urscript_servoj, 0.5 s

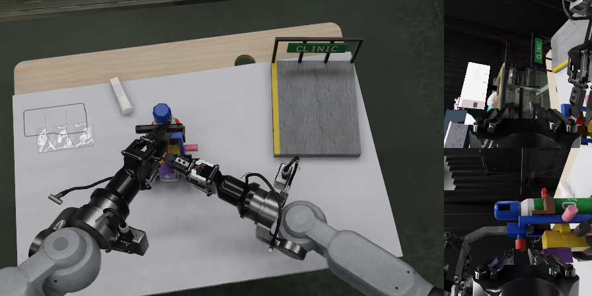R joints -42 55 -23 93 123 -10 -12, 514 81 156, 58 81 1, 0 1 -100, 25. L joints 12 -24 44 -122 9 18 -1, 529 67 258, 77 -58 -27, -34 -1 -94, 26. Camera 107 29 1270, 35 -5 -94, -14 -99 0
servoj([-0.7400, 0.9660, -0.3975, 1.6257, 2.1509, -0.1685, -0.2130]) # right
rq_move(184) # right
servoj([0.2055, -0.4213, 0.7762, -2.1256, 0.1527, 0.3144, -0.0125]) # left
rq_move(181) # left

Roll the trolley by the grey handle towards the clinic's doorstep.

servoj([-0.7403, 0.7626, -0.3887, 1.7353, 2.0740, -0.2394, -0.2005]) # right
servoj([0.1692, -0.2745, 0.7211, -2.0828, -0.0635, 0.0079, 0.1154]) # left
rq_move(179) # left
